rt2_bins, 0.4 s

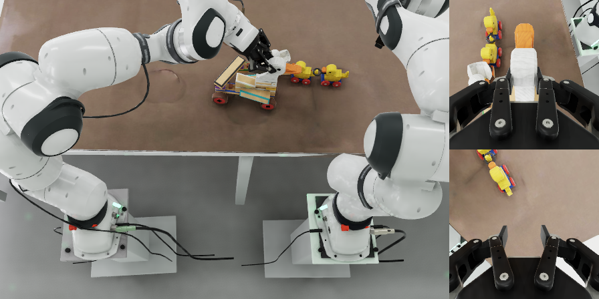R 444 -478 218, 1 0 -100, 84 -55 0, 55. L 359 -151 204, -9 -64 -77, -99 13 1, 32. Camera -275 -21 1153, 36 0 -93, 1 -100 0

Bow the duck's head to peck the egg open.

0 128 128 128 128 128 128 92 128 128 128 128 128 128 255
